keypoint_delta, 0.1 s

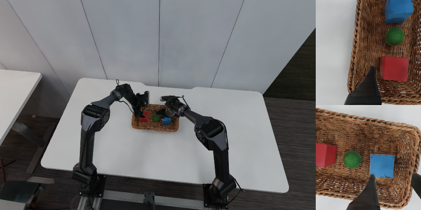R 75 943 570, -2 96 27, 100 0 7, 62. L -82 947 609, 42 91 0, 3 -2 -100, 76. Camera 1059, 1 82 57, 100 -1 0

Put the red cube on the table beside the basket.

R507508506497501499507500497 L502503496492503494508498503
